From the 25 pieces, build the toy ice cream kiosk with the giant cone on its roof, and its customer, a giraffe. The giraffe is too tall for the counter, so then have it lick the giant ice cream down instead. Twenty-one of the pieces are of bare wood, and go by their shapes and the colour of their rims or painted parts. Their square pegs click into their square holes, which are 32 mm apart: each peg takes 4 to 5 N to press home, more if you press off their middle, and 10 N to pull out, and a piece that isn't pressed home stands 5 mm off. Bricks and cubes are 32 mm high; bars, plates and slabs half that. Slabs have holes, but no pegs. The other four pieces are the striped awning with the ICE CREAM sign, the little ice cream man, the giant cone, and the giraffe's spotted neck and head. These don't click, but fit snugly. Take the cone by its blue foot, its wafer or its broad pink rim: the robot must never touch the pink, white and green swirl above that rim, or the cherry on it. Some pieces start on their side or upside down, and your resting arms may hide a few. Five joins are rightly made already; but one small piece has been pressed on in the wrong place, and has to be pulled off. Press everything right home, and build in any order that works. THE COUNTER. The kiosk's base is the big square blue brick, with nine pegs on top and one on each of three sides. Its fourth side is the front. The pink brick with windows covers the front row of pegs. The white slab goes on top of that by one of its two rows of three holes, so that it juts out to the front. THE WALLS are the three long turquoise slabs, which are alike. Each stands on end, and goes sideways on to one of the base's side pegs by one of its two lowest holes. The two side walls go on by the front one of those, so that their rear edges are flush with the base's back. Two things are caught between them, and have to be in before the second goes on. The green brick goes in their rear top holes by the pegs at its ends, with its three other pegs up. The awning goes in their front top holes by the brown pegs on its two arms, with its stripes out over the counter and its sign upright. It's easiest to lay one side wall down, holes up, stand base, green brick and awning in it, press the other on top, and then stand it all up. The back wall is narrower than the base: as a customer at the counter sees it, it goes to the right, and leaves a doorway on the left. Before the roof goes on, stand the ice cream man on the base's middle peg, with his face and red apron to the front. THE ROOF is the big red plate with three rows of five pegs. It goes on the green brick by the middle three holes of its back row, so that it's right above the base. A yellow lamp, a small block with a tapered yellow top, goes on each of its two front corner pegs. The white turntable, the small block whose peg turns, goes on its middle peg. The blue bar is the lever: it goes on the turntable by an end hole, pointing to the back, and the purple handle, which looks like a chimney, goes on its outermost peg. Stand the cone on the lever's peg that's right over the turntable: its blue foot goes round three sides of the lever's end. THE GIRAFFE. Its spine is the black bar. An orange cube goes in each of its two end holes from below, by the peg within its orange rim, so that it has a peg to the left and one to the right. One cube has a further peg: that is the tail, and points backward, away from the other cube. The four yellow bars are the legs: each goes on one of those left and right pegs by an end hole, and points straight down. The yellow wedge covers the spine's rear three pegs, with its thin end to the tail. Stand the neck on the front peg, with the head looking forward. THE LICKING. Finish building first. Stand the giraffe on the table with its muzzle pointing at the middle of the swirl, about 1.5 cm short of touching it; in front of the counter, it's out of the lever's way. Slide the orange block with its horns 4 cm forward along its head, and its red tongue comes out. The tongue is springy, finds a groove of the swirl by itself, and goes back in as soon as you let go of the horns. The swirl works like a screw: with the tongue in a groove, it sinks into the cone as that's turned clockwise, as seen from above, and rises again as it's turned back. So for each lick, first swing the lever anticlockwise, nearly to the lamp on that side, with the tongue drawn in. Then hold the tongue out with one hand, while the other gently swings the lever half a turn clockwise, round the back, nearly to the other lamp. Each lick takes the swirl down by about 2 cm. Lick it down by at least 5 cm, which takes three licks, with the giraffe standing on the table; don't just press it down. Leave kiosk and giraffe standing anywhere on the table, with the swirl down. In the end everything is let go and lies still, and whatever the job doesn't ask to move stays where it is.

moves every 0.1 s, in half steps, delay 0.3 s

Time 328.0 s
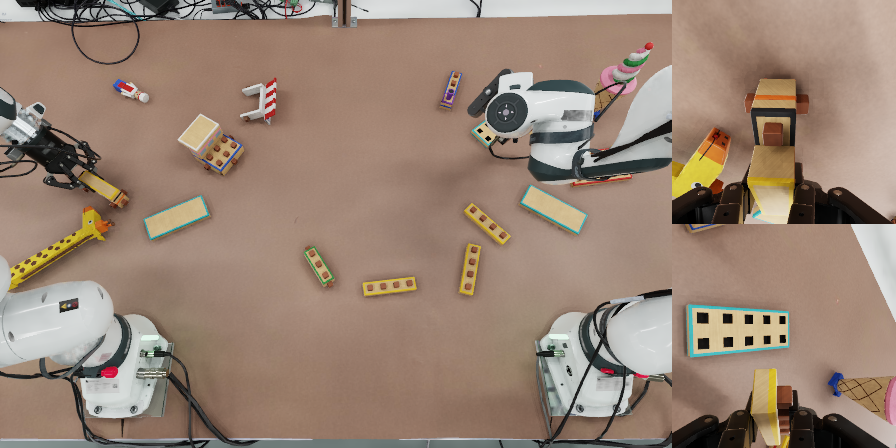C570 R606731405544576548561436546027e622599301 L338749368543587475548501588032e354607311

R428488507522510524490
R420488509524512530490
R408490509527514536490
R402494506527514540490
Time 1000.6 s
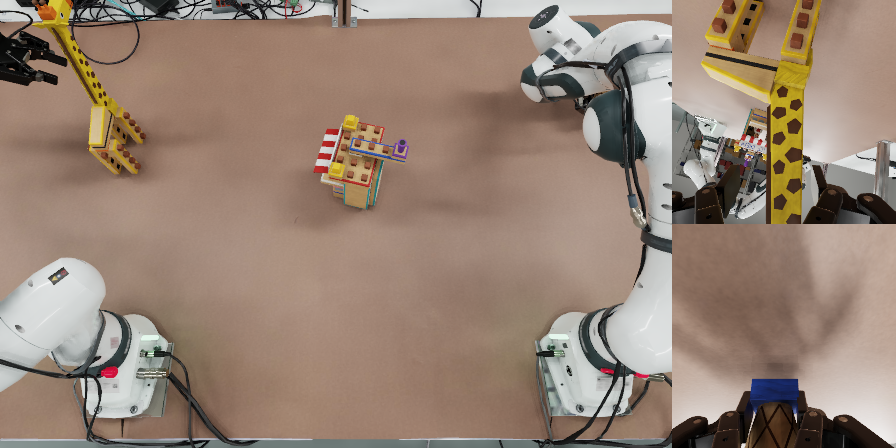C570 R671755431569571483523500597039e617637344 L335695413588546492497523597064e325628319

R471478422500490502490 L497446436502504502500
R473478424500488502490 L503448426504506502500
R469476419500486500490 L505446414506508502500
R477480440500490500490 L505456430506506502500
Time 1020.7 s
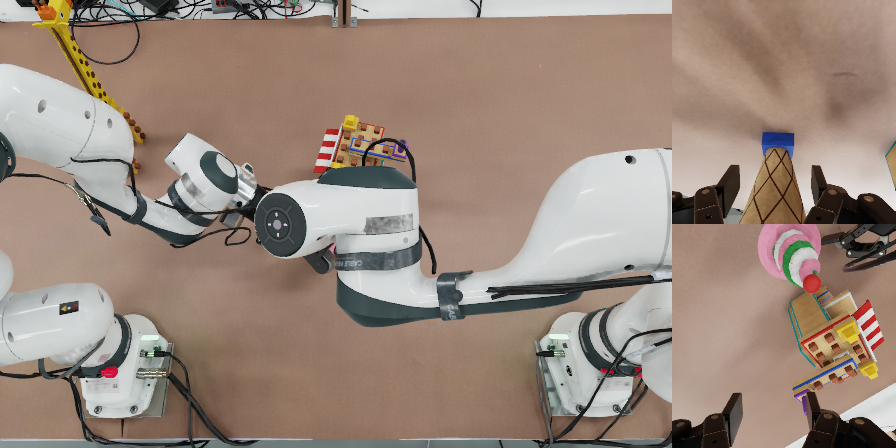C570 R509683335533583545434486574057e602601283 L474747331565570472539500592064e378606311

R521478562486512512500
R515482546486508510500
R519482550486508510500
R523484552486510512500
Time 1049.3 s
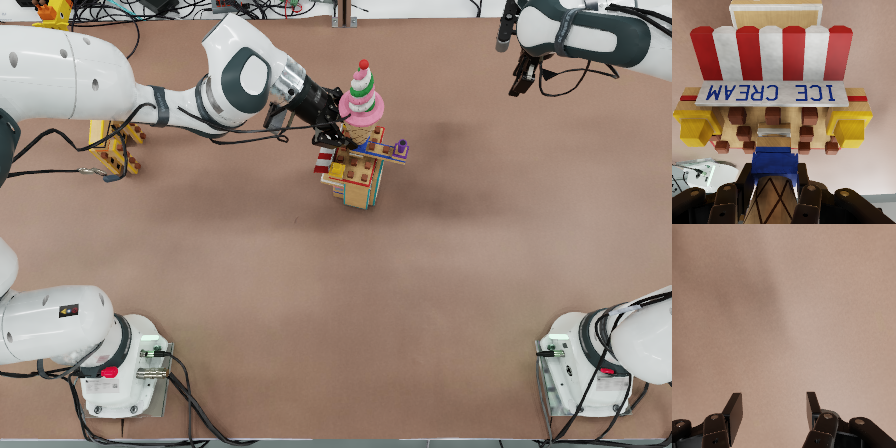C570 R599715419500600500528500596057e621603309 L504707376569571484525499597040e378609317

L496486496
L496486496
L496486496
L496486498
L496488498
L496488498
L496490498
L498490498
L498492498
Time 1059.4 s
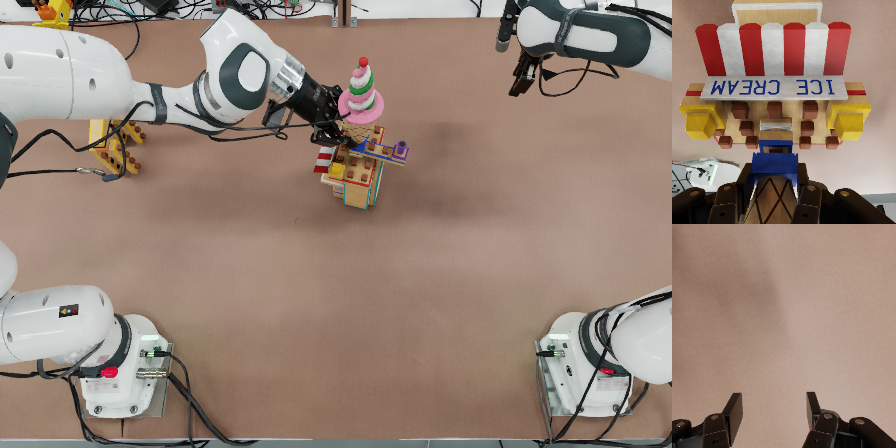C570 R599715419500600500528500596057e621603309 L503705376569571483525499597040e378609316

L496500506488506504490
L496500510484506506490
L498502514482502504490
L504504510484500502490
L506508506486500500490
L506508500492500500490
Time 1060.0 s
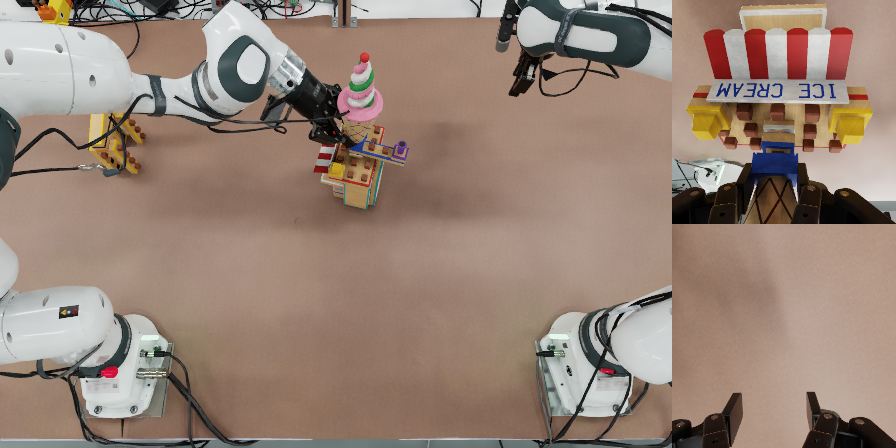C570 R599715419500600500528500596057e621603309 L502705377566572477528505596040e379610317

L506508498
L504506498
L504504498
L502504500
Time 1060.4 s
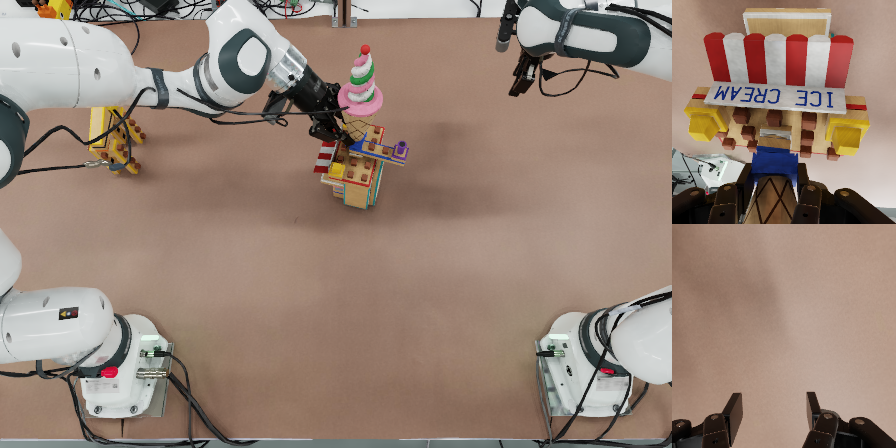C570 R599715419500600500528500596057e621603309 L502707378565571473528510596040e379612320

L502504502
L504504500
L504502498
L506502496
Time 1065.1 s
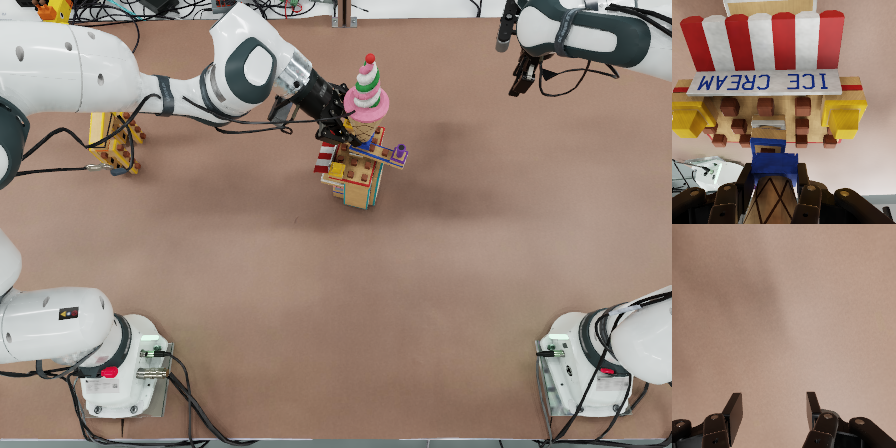C570 R599715419500600500528500596057e621603309 L506706377568570479529501596040e379612320

L490492490504494502490
L490492490504494502490
L490492490504494502490
L490492490
L490494490
L490496494
L492498500
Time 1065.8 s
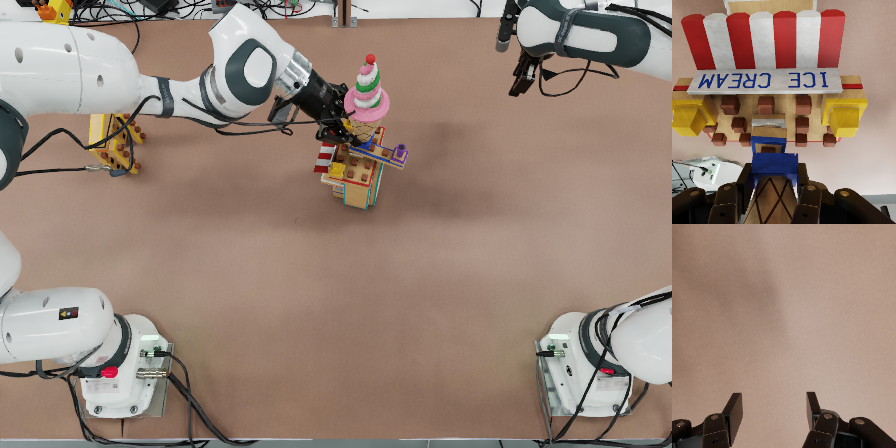C570 R599715419500600500528500596057e621603309 L506705377568571481527500596040e379610318

L496500502
L498500506
L498500506
L498500506
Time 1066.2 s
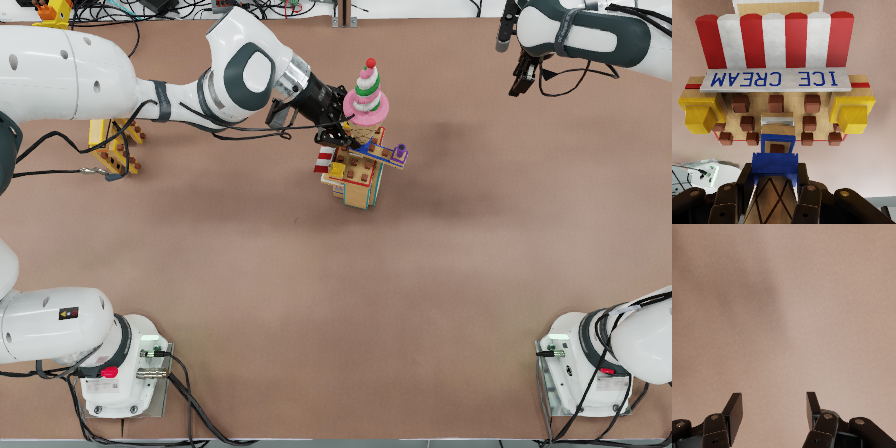C570 R599715419500600500528500596057e621603309 L505705375567572482526499596040e380609315

L498500506
L494500506498512496490
L488498508498522496490
L488498506498524496490
L494498510500520496490
L500504514500514496490
L504506512500512498490
L504508510500512498490
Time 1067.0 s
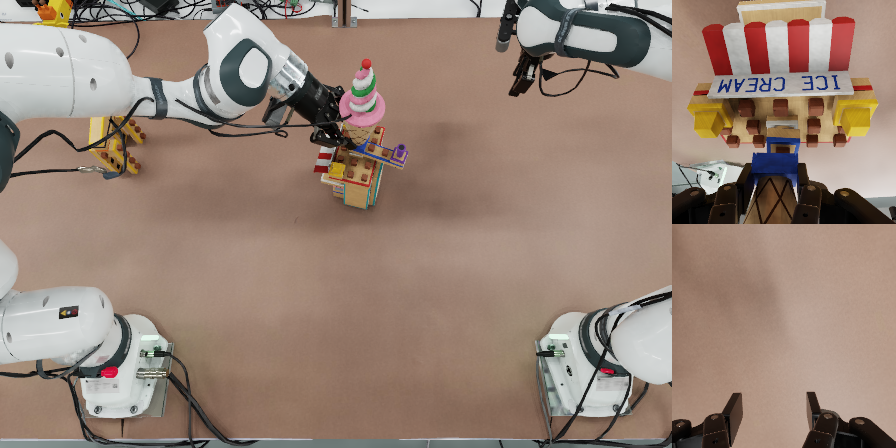C570 R599715419500600500528500596057e621603309 L503704375566572479531500595040e379608315

L506506510500512498490
L506506510498510496490
L506506510498510496490
L506506510498510496490
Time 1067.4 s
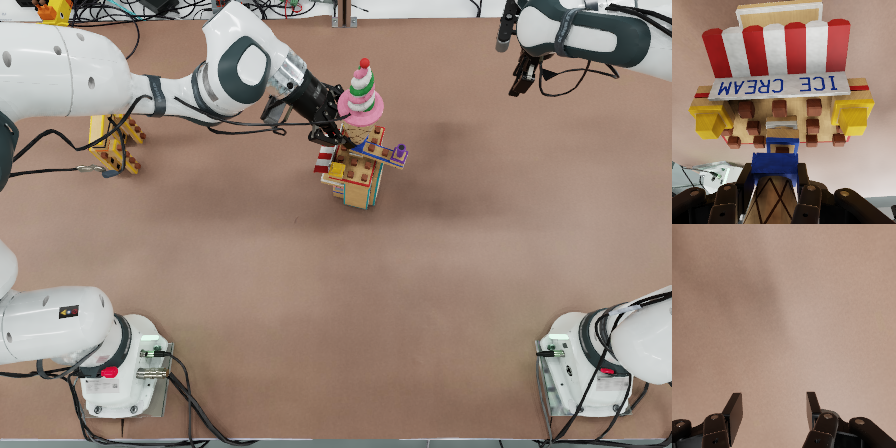C570 R599715419500600500528500596057e621603309 L502704375566572479532499595040e379609316

L506506510498510496490
L506506510498510496490
L506506510498510496490
L506506512498508496490
L508508510498506496490
L506506508
L506504502
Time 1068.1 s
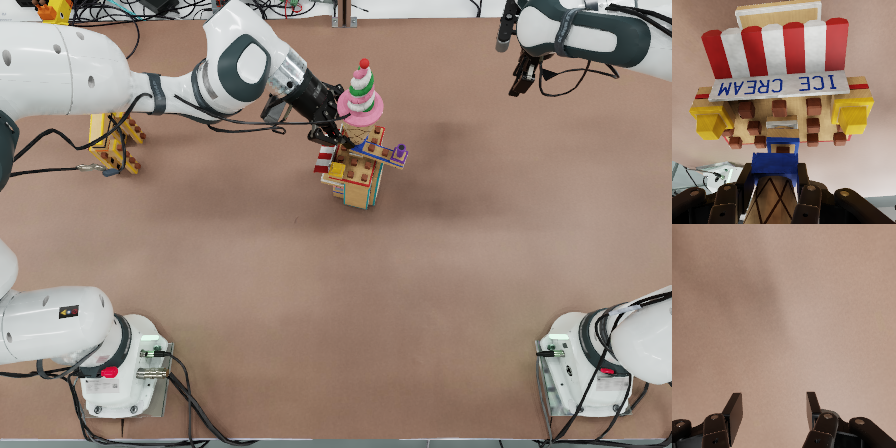C570 R599715419500600500528500596057e621603309 L502704375565572477535499594040e379609317

L504502500
hold
hold
hold
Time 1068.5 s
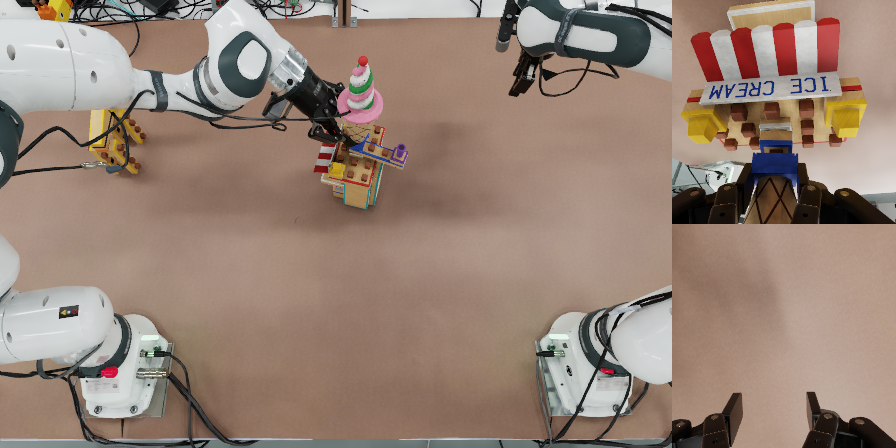C570 R599715419500600500528500596057e621603309 L503705377566571476535499593040e378611319

hold
hold
hold
hold
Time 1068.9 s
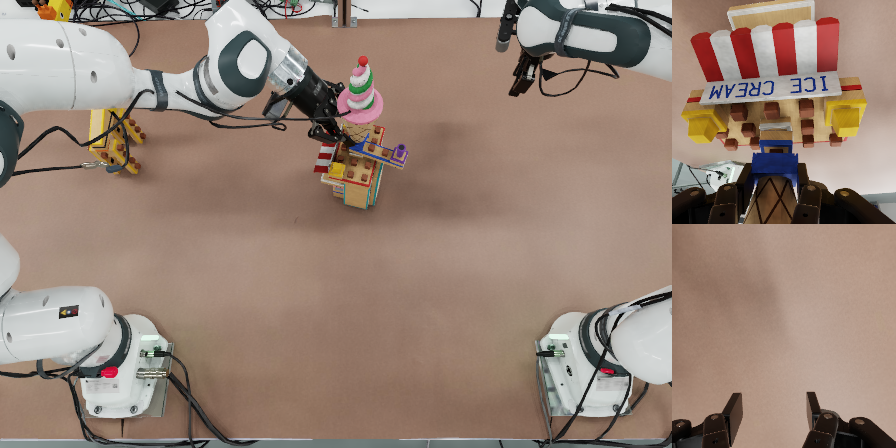C570 R599715419500600500528500596057e621603309 L503705376566571475536499593040e378611319

hold
hold
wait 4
L496500498506500498490
L492500496512500496490
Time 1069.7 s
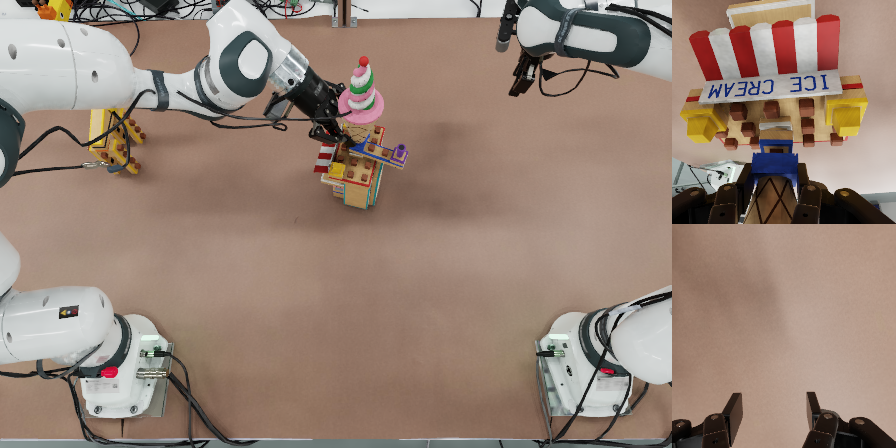C570 R599715419500600500528500596057e621603309 L503705376566571475536499593040e378611319

L490502496516498494490
L488504492520496492490
L484506488516496494490
L480508488512496496490
L478508490508494500490
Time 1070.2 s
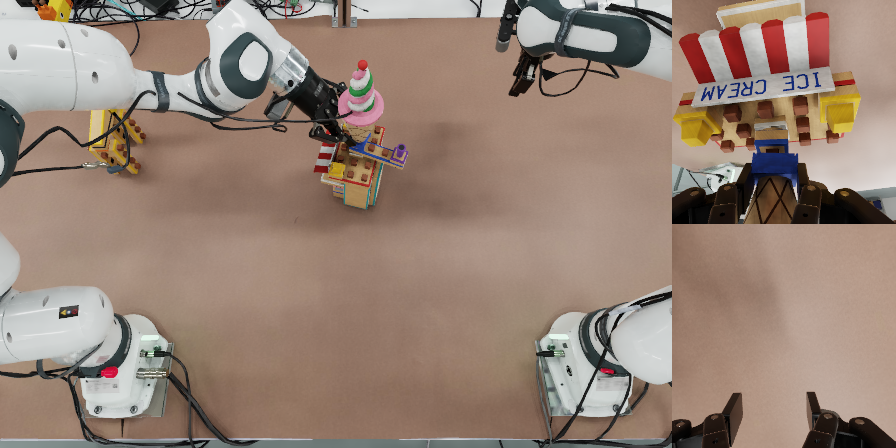C570 R599715419500600500528500596057e621603309 L504705377568570478538492592040e378611319

L480508492506494500490
L482506494504494502490
L484506492504494502490
L484506494502494500490
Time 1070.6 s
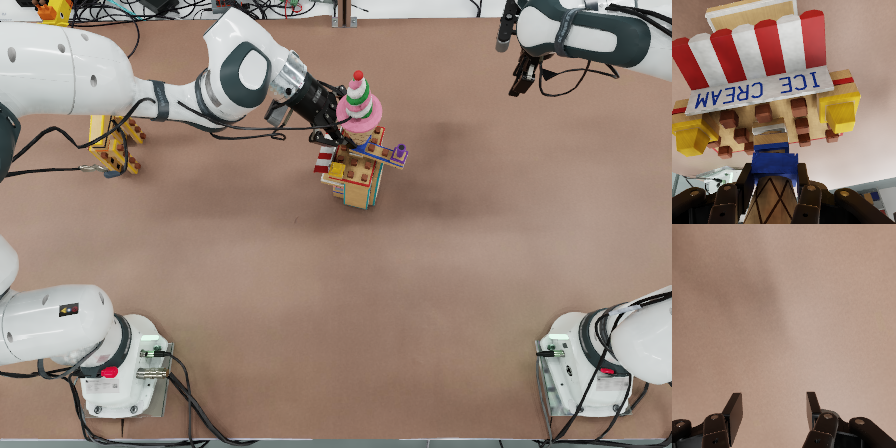C570 R599715419500600500528500596057e621603309 L504706376569570480539488591040e377611319

L484506494502494500490
L486506494502494500490
L486506496502494500490
L490506496502494500490
L492506498502494500490
L494506498502494500490
L498506500502494500490
L500508500502494502490
L502508502500494502490
L502508502498494502490
L502508506496492504490
L502510506492492506490
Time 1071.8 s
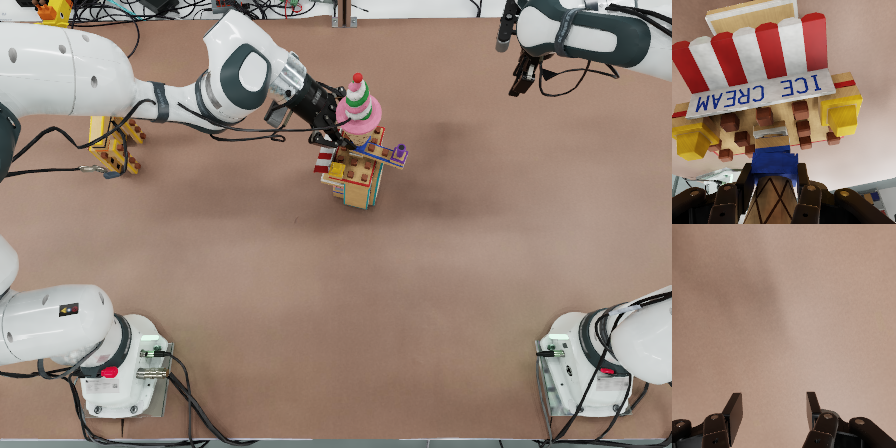C570 R599715419500600500528500596057e621603309 L504707376569570480539488591040e377611319

L502512506488494506490
L502512506486494508490
L502514506486494508490
L502514504488494506490
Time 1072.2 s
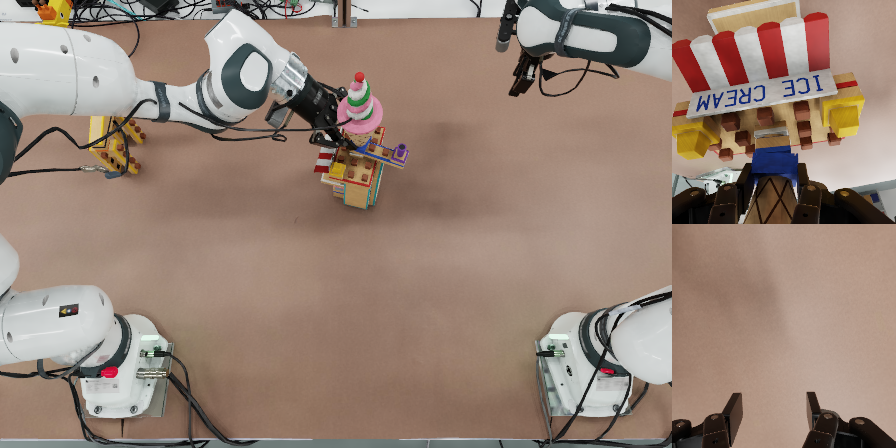C570 R599715419500600500528500596057e621603309 L504707376568570479538490592040e378611319

L502516504488496506490
L500518504492496504490
L498520502494496504490
L496522502496496502490
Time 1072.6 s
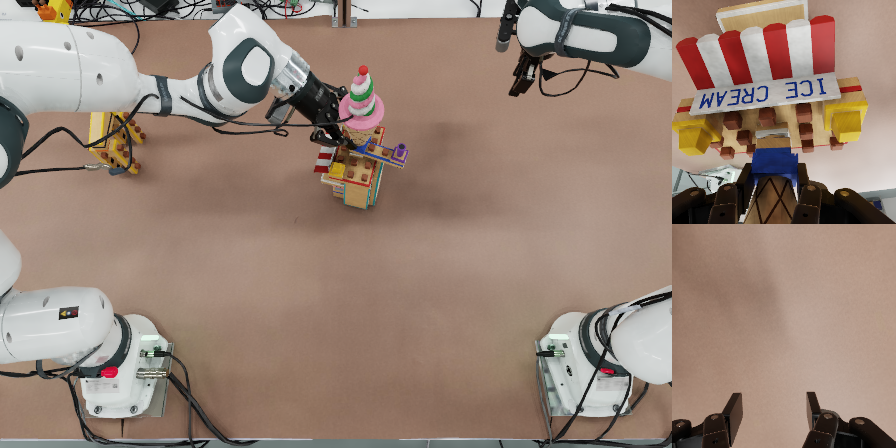C570 R599715419500600500528500596057e621603309 L504707376566571476538496592040e379612320

L496526500496494504490
L494528500496494504490
L492530500496494504490
L492530498496494504490
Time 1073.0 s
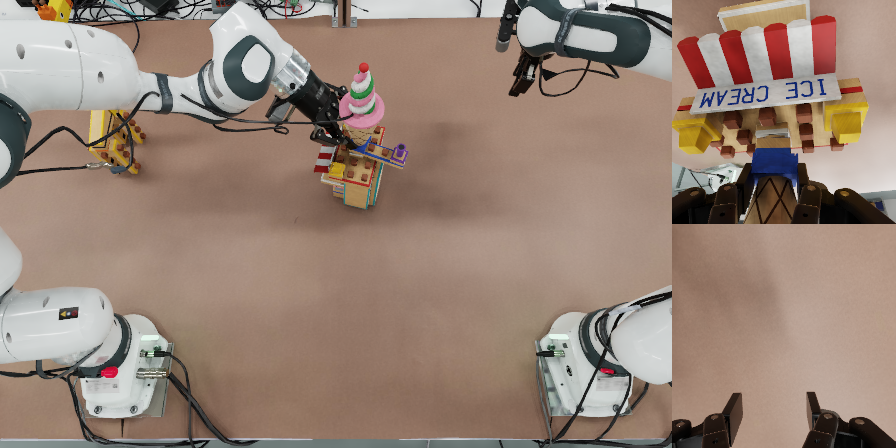C570 R599715419500600500528500596057e621603309 L504707376566571475538497592040e379612321

L492530498496494504490
L492530498496494504490
L492530498496494504490
L492530498496494504490
L492530498496494504490
L492530498496494504490
L492530498496494504490
L492518500496494504490
L492506500496494504490
L492500500496494504490
L492492500496494504490
L492488500496494502490
L492482498498496502490
L492482502492496506490
L490484504486496508490
L488488508482494510490
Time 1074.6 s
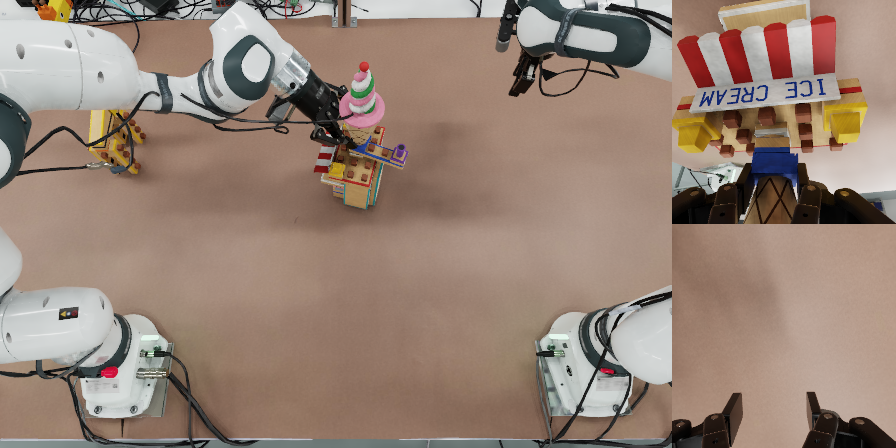C570 R599715419500600500528500596057e621603309 L504707377566570475538497593040e379612321

L490496512480494510490
L496502508482496508490
L502508506486496506490
L506510502490496504490
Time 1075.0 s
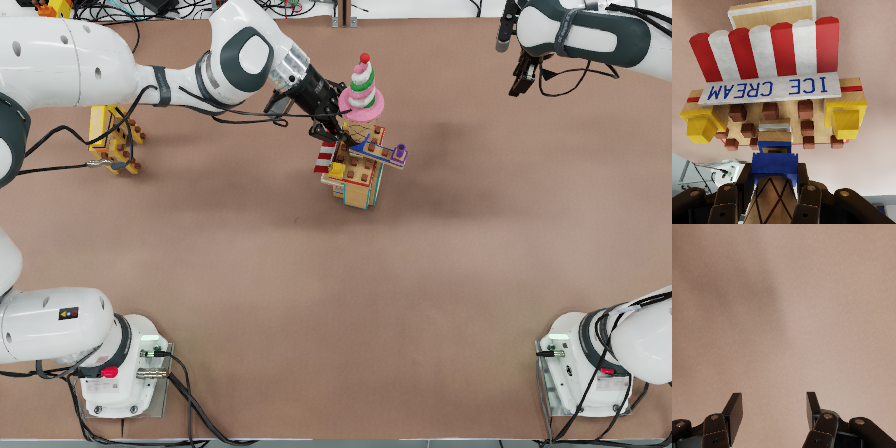C570 R599715419500600500528500596057e621603309 L502705377564571471537504593040e379613321

L506510500492496504490
L504508498494496504490
L502506500496496504490
hold
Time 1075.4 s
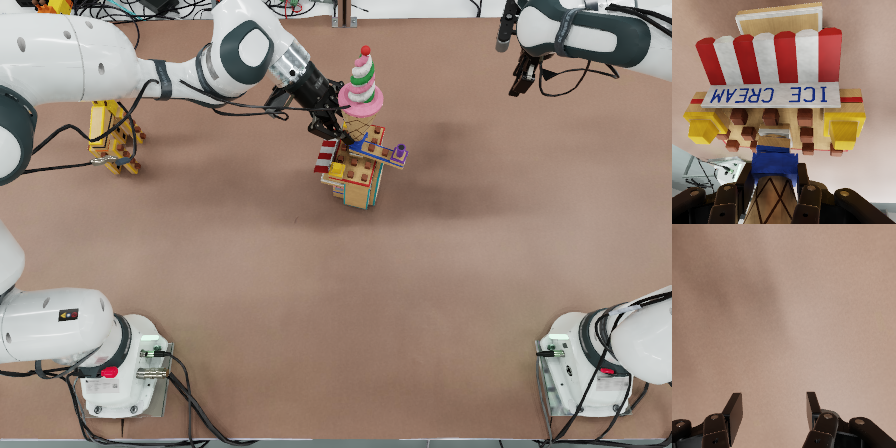C570 R599715419500600500528500596057e621603309 L502706378564570468537509592040e379615323

L500502502
L500502500
L502502498
L504502496
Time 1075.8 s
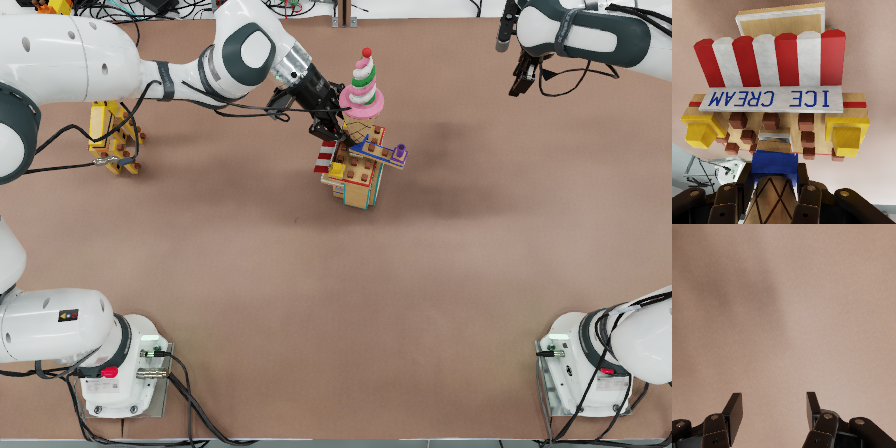C570 R599715419500600500528500596057e621603309 L503708377563570467537510592040e380615324

L504502494
L504500492
L504500492
L504500492
L502500492500494502490
L502502492502494502490
L502502490506494500490
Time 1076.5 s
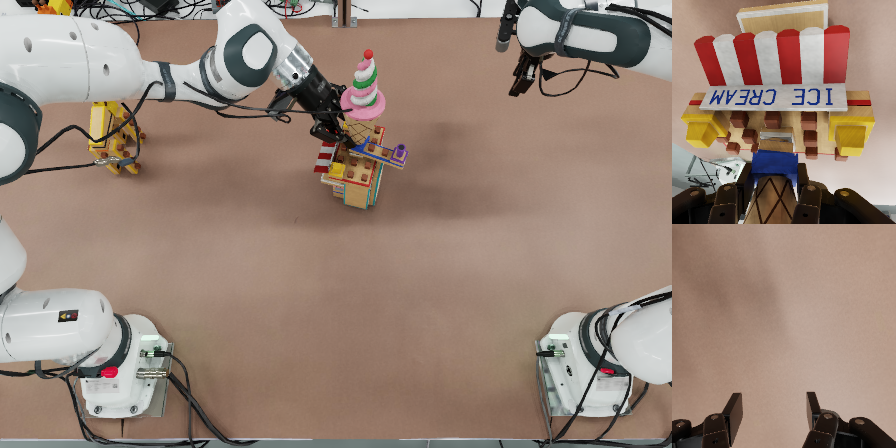C570 R599715419500600500528500596057e621603309 L503708377563570467538510592040e380615324

L502504488510494498490
L500506488512496498490
L496508486514496496490
L490510488516496496490
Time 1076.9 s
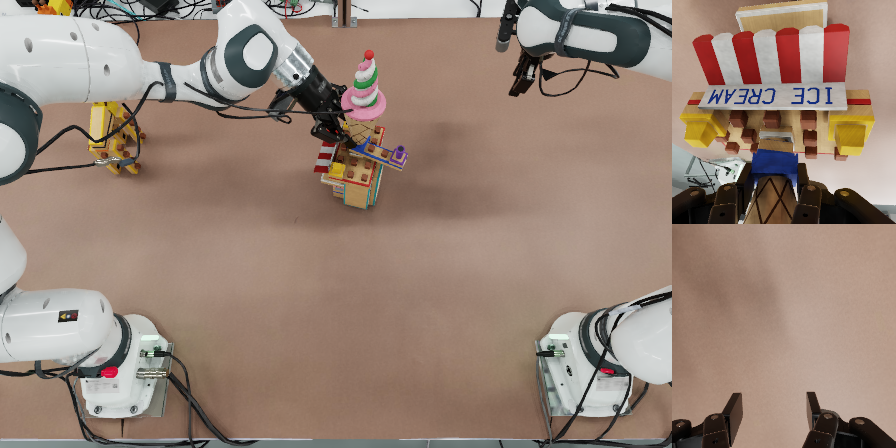C570 R599715419500600500528500596057e621603309 L504708377564570468537509592040e380615324

L486514486514496496490
L484516488512494498490
L484520490510494500490
L484522492508494500490
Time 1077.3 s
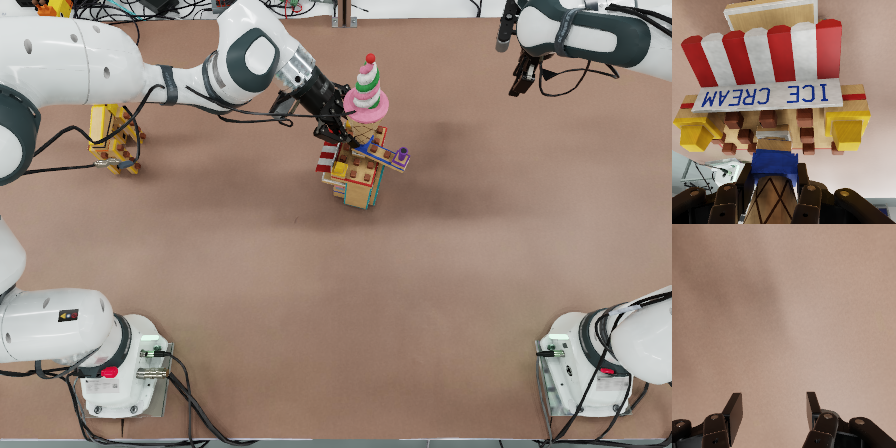C570 R599715419500600500528500596057e621603309 L505707377565570471539503592040e380615323

L484524492506494500490
L484526494504494500490
L484530494504494500490
L484532496504494502490
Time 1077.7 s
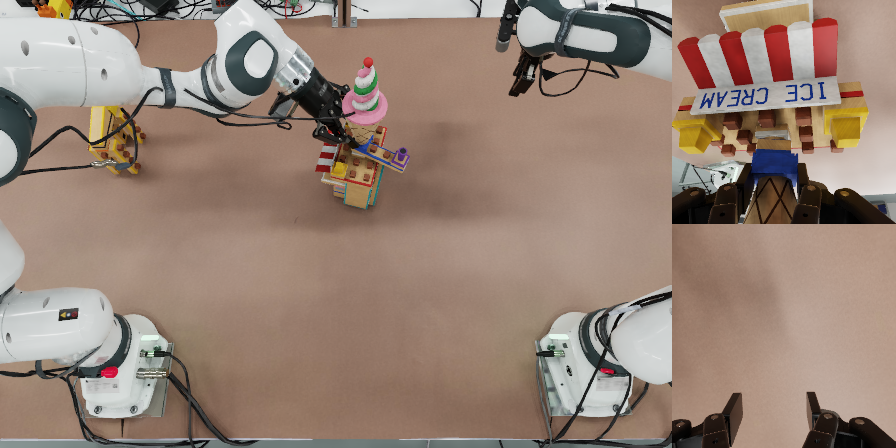C570 R599715419500600500528500596057e621603309 L505707377566570472539501592040e379614323

L484532496504494502490
L484532496504494502490
L484532496504494502490
L484532496504494502490
L484532496504494502490
L484532496504494502490
L484532496504494502490
L484532496504494502490
L492516498502496500490
L500498500500500500490
L500494500
L500490502
L502486502
L502484500
L496486494502496502490
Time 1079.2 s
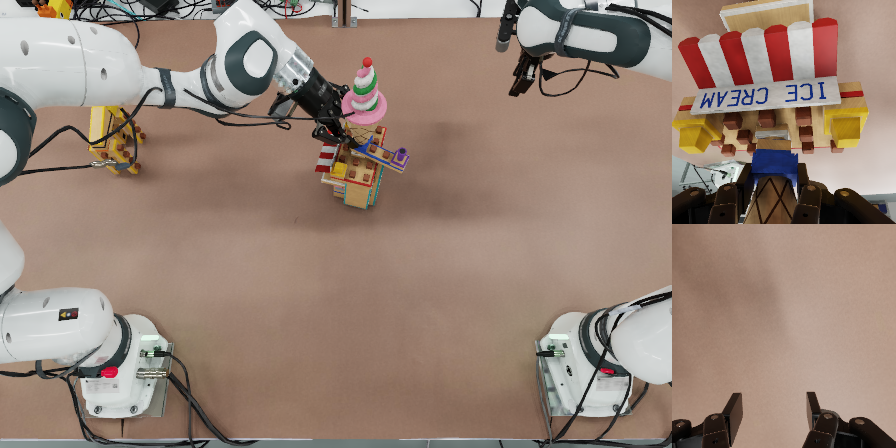C570 R599715419500600500528500596057e621603309 L505707377566570472539501592040e379614323

L490488490504492502490
L488490490504490502490
L488490490504490502490
L486492490504492504490
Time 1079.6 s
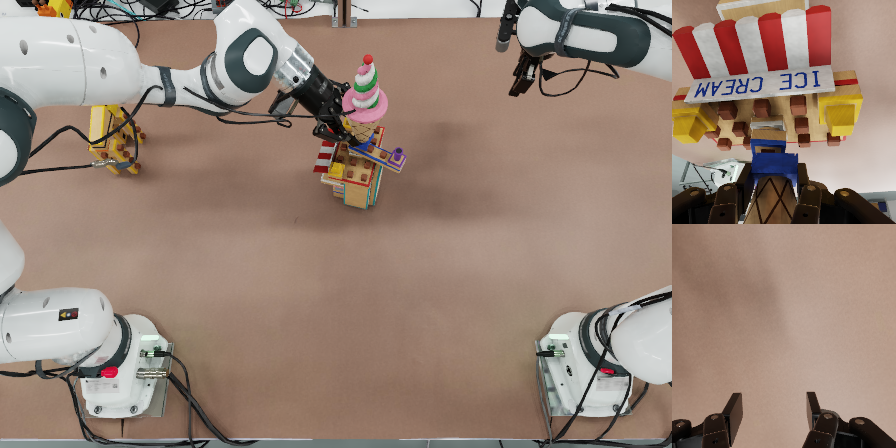C570 R599715419500600500528500596057e621603309 L505706377566570472539500592040e379614323

L486492490502492504490
L486492490502492504490
L486492490502492504490
L486492490502492504490
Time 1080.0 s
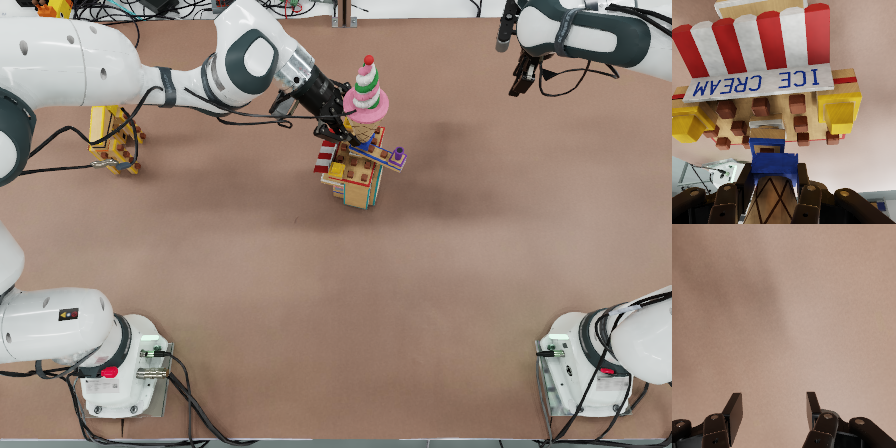C570 R599715419500600500528500596057e621603309 L506706377566570473539499592040e379614322

L486492490502492504490
L486492490502492504490
L486492492502492502490
L486492494502494502490
L488494496
L492494500
L496496502
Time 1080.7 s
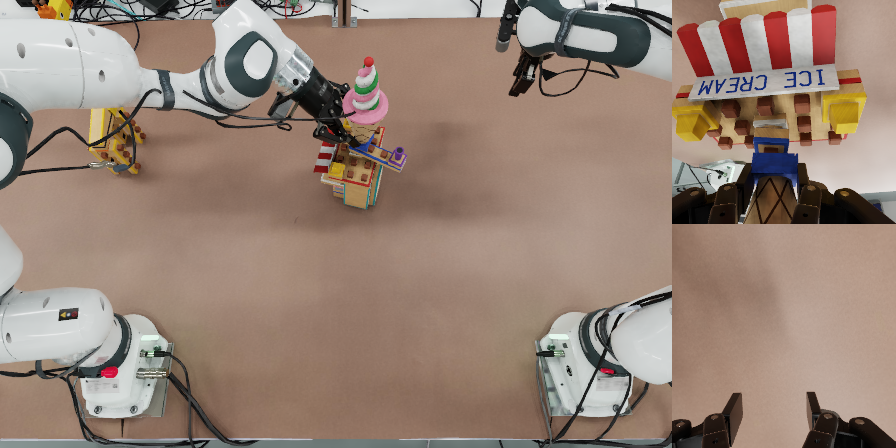C570 R599715419500600500528500596057e621603309 L505705376566571475536499593040e379612320

L500496502
L500496502
L500494502
L502494502
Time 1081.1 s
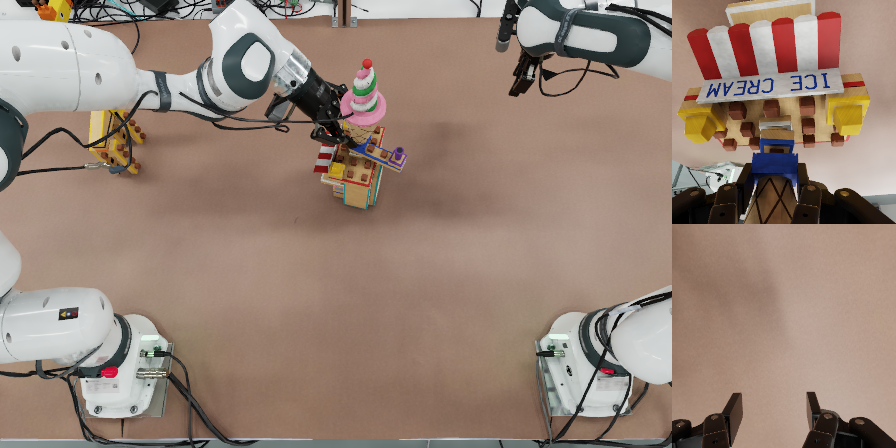C570 R599715419500600500528500596057e621603309 L504705376566571476536499593040e379611319

L502494502
L502494502
L502494502
L502494502
L500494502
L500496502
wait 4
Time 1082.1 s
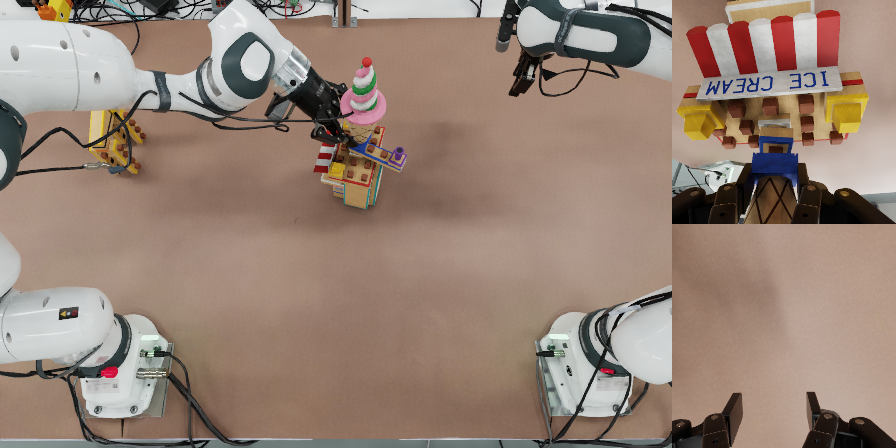C570 R599715419500600500528500596057e621603309 L504705376566571476536499593040e379611319

L496500502498510500490
L492500502498520500490
L492500502500520500490
L494504508500518500490
L498508512502514498490
L500510510502512498490
L500510510500510498490
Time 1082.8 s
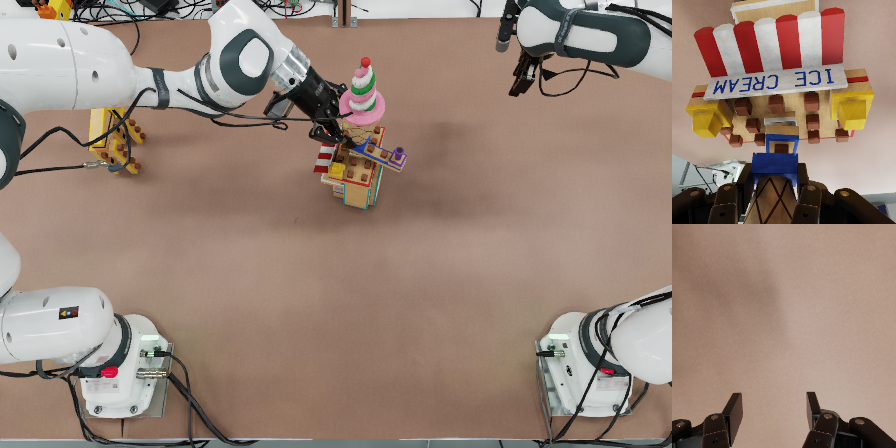C570 R599715419500600500528500596057e621603309 L503704375565571473539500592040e379611319

L500510510500510500490
L500510510500510500490
L502510510500510500490
L502510510500510500490
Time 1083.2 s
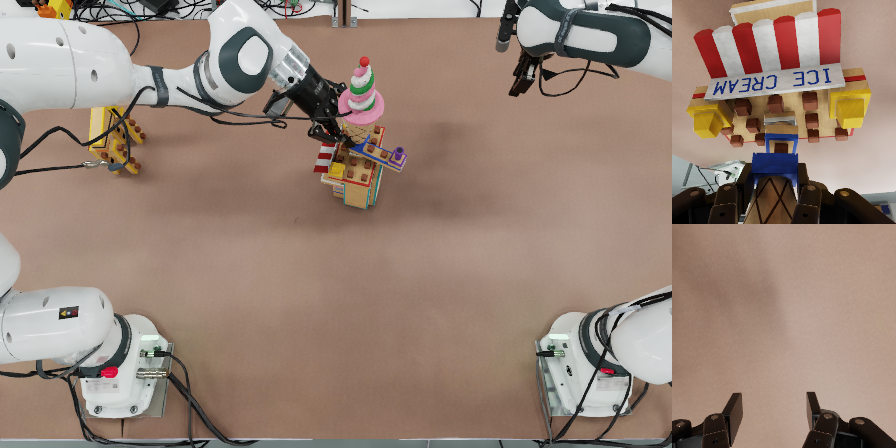C570 R599715419500600500528500596057e621603309 L503703375565571472540499592040e379611319

L502510510500510500490
L502510510500510500490
L502510512500510498490
L504510512500508498490
L508510508
L508508504
L508506502
L508504502
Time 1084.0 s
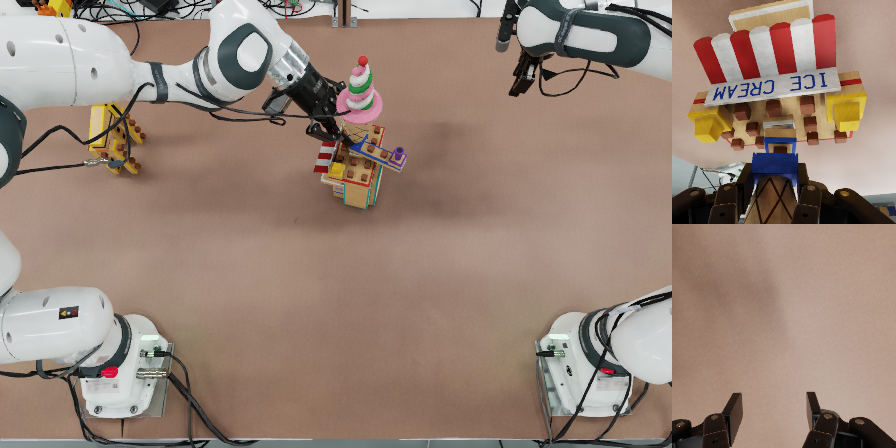C570 R599715419500600500528500596057e621603309 L502704376564571471542499591040e378612320

L508504502
L508506502
L508506502
L506504500
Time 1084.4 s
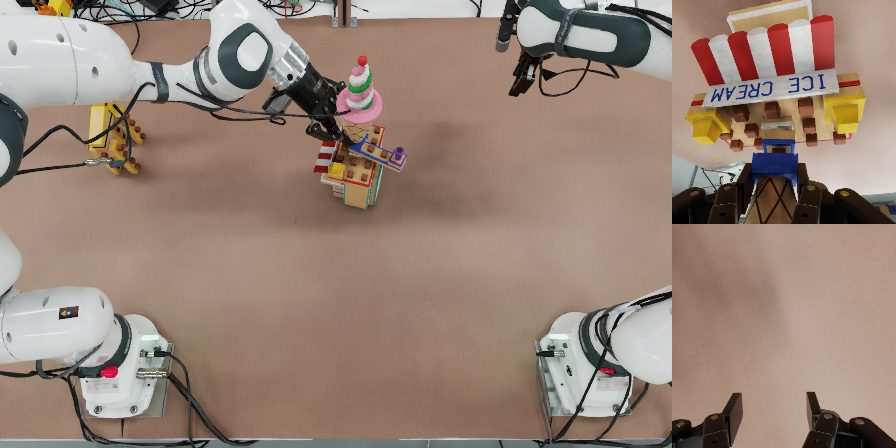C570 R599715419500600500528500596057e621603309 L502704376564571470543499590040e378612321

L504504500
hold
hold
hold
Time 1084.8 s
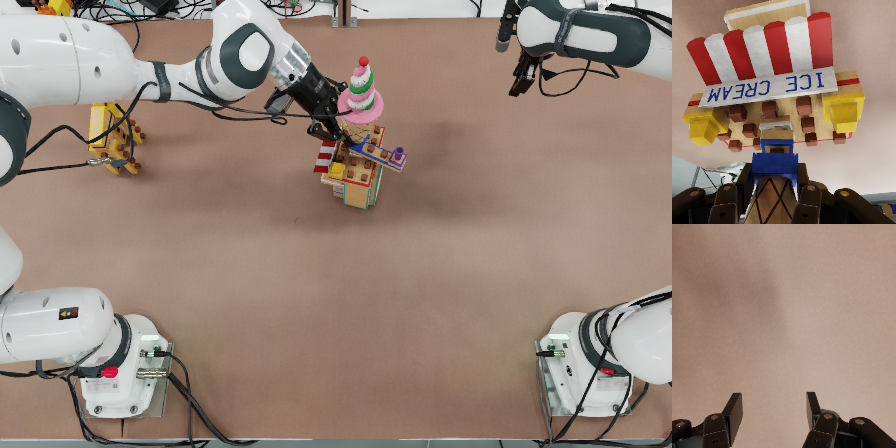C570 R599715419500600500528500596057e621603309 L503705376564571470544499590040e379613321

L498502500506500496490
L494502498510500494490
L492502496514500492490
L490504494518498490490
L488504490514496490490
L486506488512494494490
